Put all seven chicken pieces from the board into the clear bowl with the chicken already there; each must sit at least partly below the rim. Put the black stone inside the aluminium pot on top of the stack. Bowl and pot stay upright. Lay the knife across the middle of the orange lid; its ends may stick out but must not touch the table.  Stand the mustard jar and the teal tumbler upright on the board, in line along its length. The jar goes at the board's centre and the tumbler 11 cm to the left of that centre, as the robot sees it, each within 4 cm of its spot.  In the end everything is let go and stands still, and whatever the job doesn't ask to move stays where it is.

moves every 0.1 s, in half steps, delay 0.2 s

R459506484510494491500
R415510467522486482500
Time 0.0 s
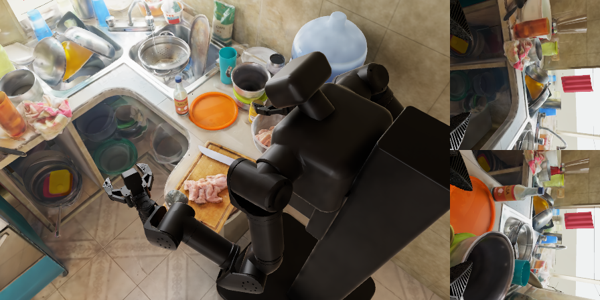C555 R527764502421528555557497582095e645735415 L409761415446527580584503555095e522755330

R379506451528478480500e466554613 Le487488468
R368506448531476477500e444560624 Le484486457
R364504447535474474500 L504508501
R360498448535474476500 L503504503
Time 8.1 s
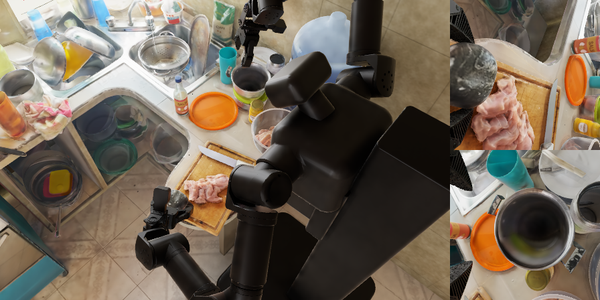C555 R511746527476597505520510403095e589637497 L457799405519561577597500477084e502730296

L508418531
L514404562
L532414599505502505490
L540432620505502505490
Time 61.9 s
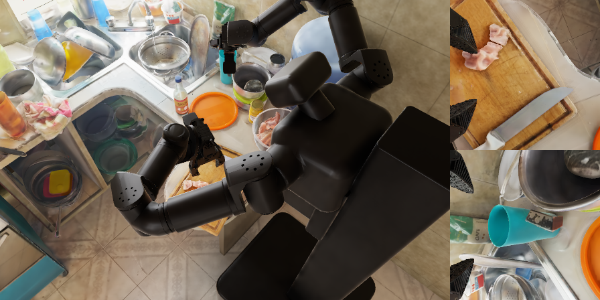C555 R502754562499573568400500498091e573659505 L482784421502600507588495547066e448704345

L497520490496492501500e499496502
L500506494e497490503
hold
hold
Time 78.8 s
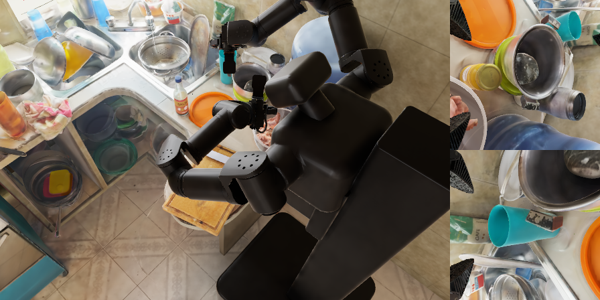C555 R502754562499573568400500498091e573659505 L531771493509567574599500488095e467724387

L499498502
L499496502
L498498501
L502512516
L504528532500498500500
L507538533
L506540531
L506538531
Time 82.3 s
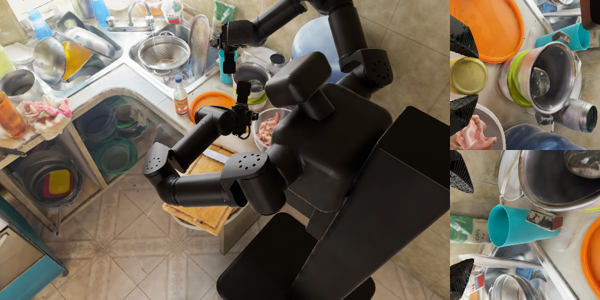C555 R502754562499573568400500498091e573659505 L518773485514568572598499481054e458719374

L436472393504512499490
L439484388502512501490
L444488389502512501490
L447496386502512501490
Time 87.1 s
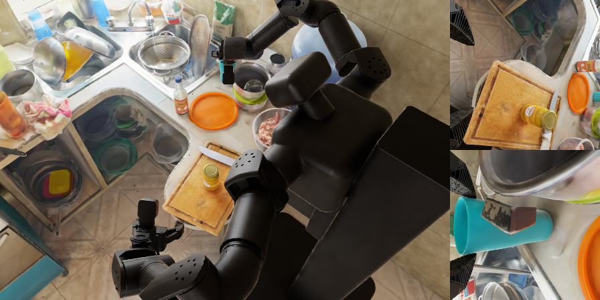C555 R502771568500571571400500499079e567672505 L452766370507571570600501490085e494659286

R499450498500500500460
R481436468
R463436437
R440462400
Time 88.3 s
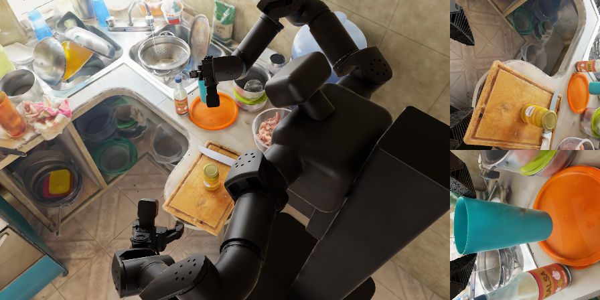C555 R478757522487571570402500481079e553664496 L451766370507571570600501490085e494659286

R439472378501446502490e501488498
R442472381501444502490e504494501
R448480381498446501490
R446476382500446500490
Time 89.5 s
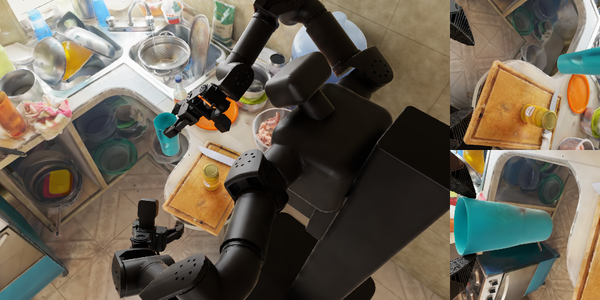C555 R446746447431571515478500402079e547657488 L451766370507571570600501490085e494659286

R550526383498444499490
R571536394498446499490
R582540404500448500490e505534517
R589546408499450498490e503544518
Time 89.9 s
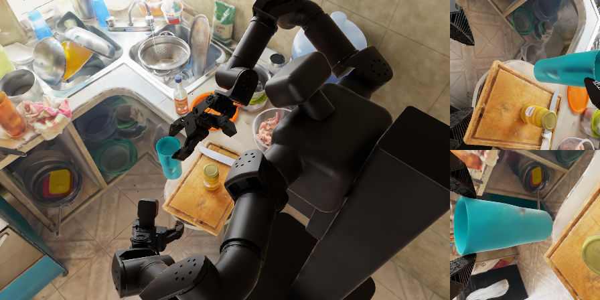C555 R452748419431570481527500404079e545661488 L451766370507571570600501490085e494659286

R586542409497454497490
R562546436499468498490
R539554461500480500490e491556504
R520548480499490498490e496562509
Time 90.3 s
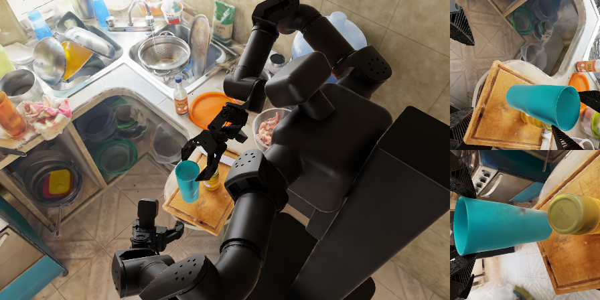C555 R468757401442570459558501418079e545667490 L451766370507571570600501490085e494659286

R508538492
R499516498
R500506500
hold
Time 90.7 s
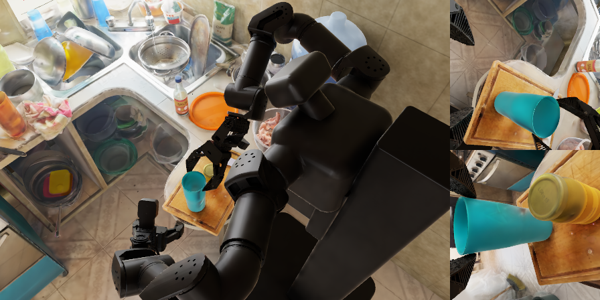C555 R472765397445571455564500423079e544675491 L451766370507571570600501490085e494659286

hold
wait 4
R500500500498500501516
R500500500498500501516
R510474508500502500514
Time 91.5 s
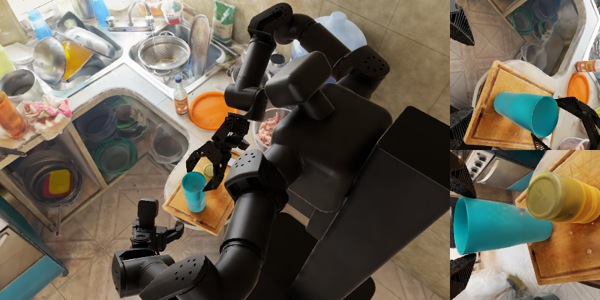C555 R472765397445571455563500423080e544675491 L451766370507571570600501490085e494659286

R518446512500500500508e529482523
R522418519500500500500e541468530
R525408524499504498500
R544454540500518484500
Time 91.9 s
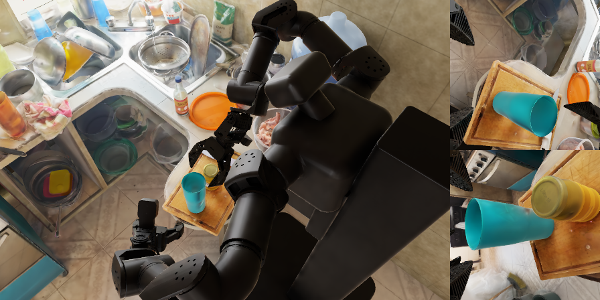C555 R475759398446571455563499423095e547673493 L451766370507571570600501490085e494659286

R561504552500534467500
R572540553501540458500
R570552552501540458500e517526516
R571554556502542460500e522534521
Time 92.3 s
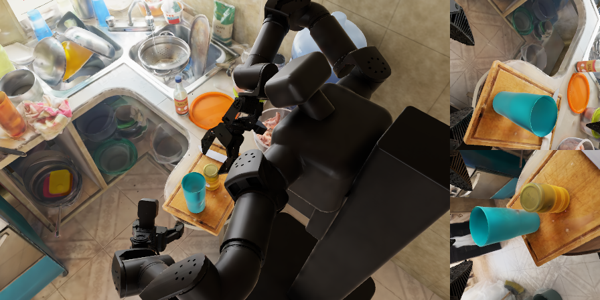C555 R486754407452580464547489412095e555668498 L451766370507571570600501490085e494659286

R575552557502544462500
R574544561505546464500
R577540564507548465500
R576538567510548466500
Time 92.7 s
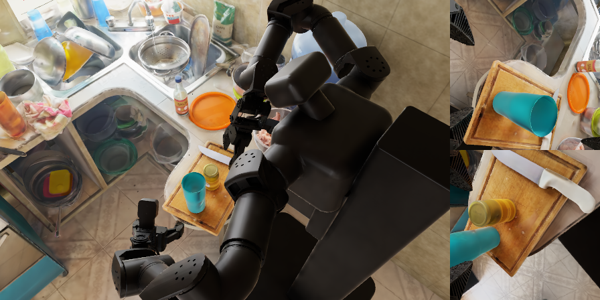C555 R500764419468593479512482402095e559672501 L451766370507571570600501490085e494659286

R578536566512548466500
R562538554510542468500e520538513
R550544539507538473500e510544508
R527538516504528482500
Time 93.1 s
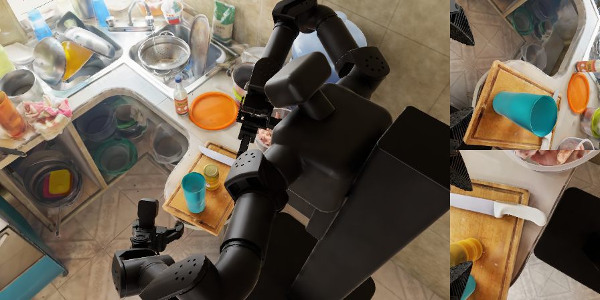C555 R515772434488599496474493404095e564675504 L451766370507571570600501490085e494659286

R514530505503516487500
R504516499500506494500
R502506499
hold
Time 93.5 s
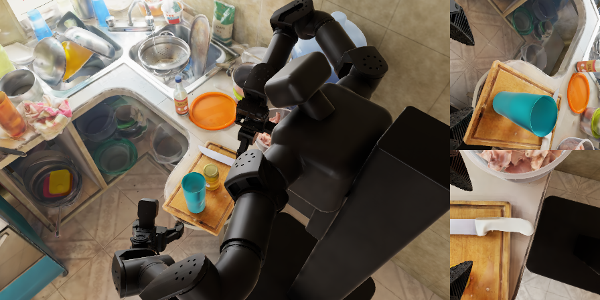C555 R520778437499600500457500410095e564681505 L451766370507571570600501490085e494659286

hold
R498520499502500493460
R496540499505500486460
R495554497506498482464
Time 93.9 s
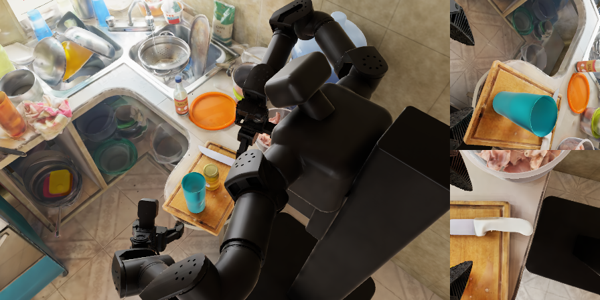C555 R520779437501600500457500410093e562682504 L451766370507571570600501490085e494659286

R495558497505498480478
R497552497502500485494
R499546498502500491500
R506538498e498538492
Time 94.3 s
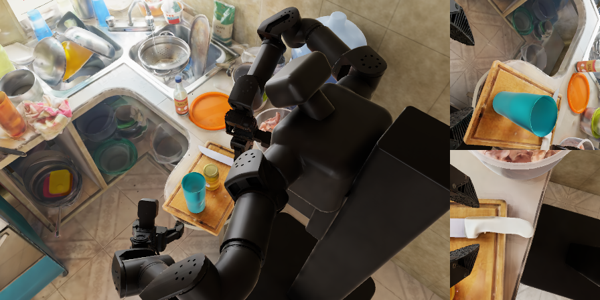C555 R518789437512599504458508410055e554687499 L451766370507571570600501490085e494659286

R506534498e506540498
R509532496
R506528498
R504516501
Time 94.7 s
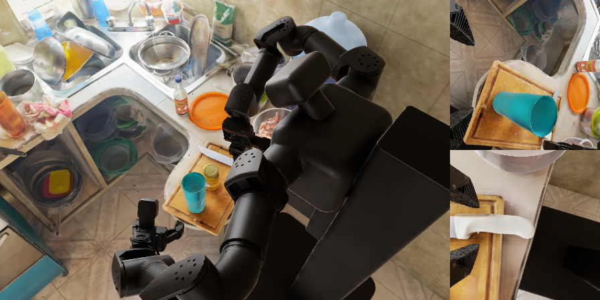C555 R519796438515599505458510410055e553693497 L451766370507571570600500490085e494659286

R502506499
hold
hold
R500500500500500500460
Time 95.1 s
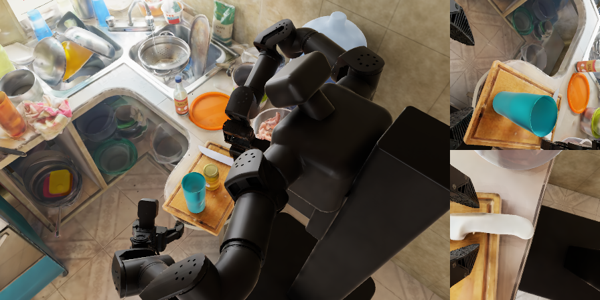C555 R520800438515599504458510410055e553695497 L451766370507571570600500490085e494659286

R500500500500500500460
R500500500500500500460
R500502500500500500461
R501476502500500500461
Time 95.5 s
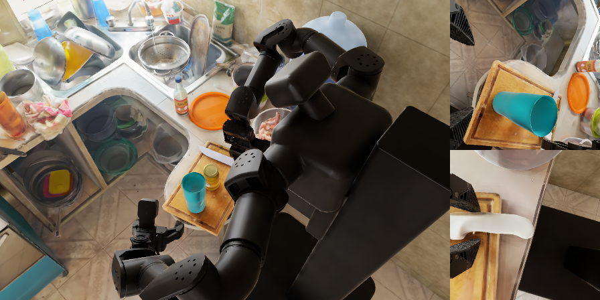C555 R520800438515599504458510410041e553695497 L451766370507571570600500490085e494659286

R499450504500500500461e516488514
R480442551501504502490e536476528
R467452594498510501490
R456470632502516501490
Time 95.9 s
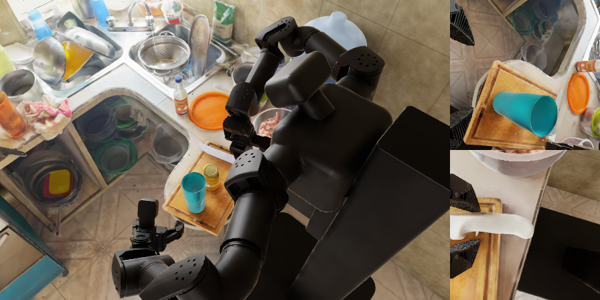C555 R520794439516599504459510410041e555693499 L451766370507571570600500490085e494659286

R451484641503518503490
R455492642501520502490
R455494642501520502490
R454498640502524501490e507510502
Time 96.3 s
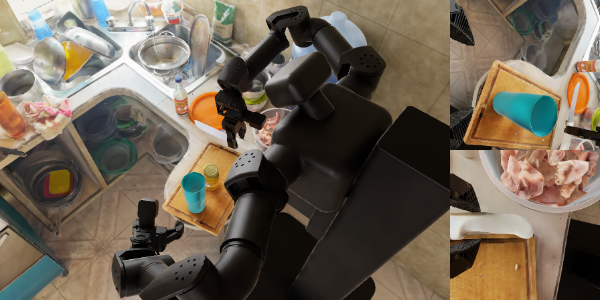C555 R512789463516599502451510413041e563688504 L451766370507571570600500490085e494659286

R454504638502526499490e492520494
R458522621500532500490
R456532609500538500490
R474542565500524500490
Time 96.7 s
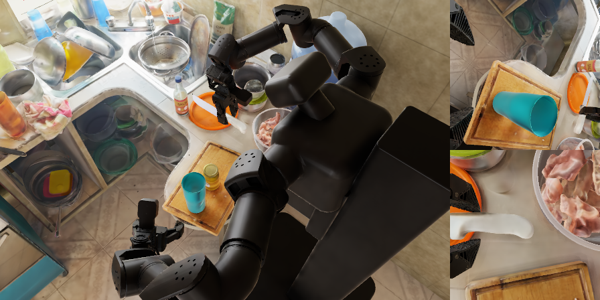C555 R504790492516599500437510423041e563690504 L451766370507571570600500490085e494659286

R487548528500512500490
R497544503
R498536501
R499518498
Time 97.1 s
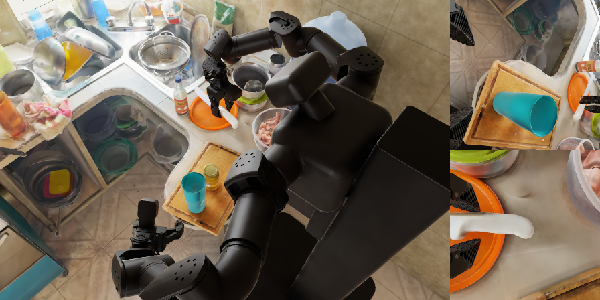C555 R499798504516599498426510433041e557695499 L451766370507571570600500490085e494659286

R501506498
hold
hold
R500498500500500500516
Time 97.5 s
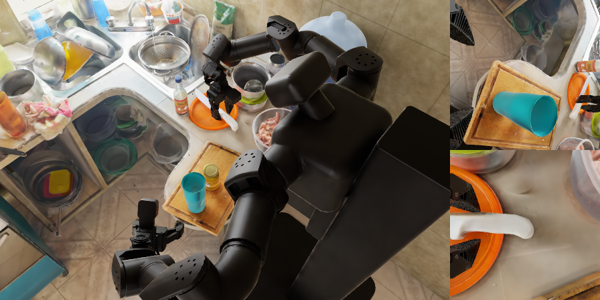C555 R499802504516599497426510433041e555698498 L451766370507571570600500490085e494659286

R500498500500500500516
R498478501501500502514
R498460501501500502507
R499428498
R507408494
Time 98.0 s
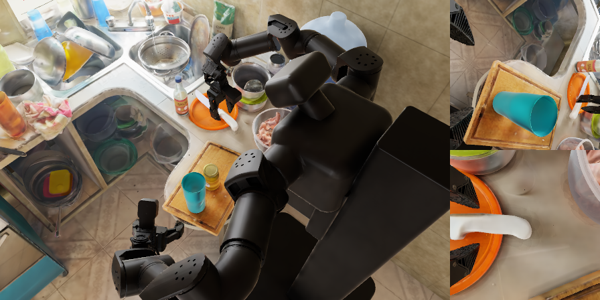C555 R499800503516599498426510433054e557696499 L451766370507571570600500490085e494659286

R509408494
R513416493
R511440493
R507460496e521490511
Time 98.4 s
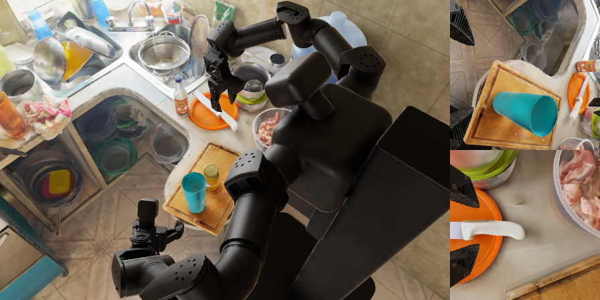C555 R501784501516599497426510433055e563688504 L451766370507571570600500490085e494659286

R503480497e512502505
R499496496
hold
hold
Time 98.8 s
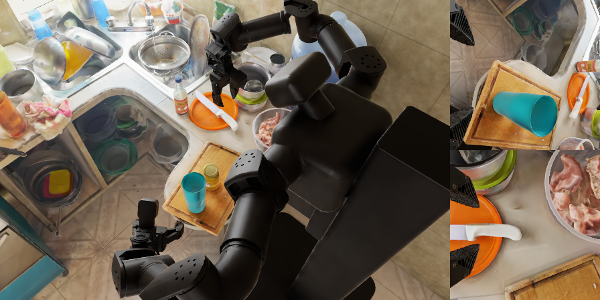C555 R502777501515599498426510433055e568685506 L451766370507571570600500490085e494659286

hold
hold
hold
hold
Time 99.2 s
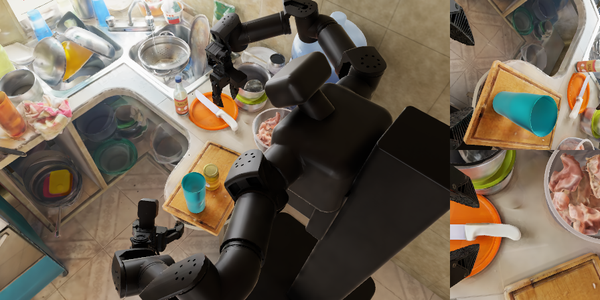C555 R502777501515599498426510433055e568685506 L451766370507571570600500490085e494659286

hold
hold
hold
hold
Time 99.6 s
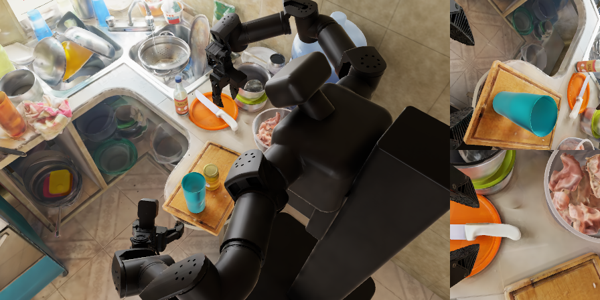C555 R502777501515599498426510433055e568685506 L451766370507571570600500490085e494659286

hold
hold
hold
hold
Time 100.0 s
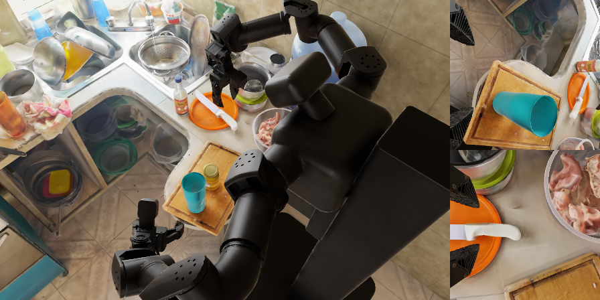C555 R502777501515599498426510433055e568685506 L451766370507571570600500490085e494659286

done
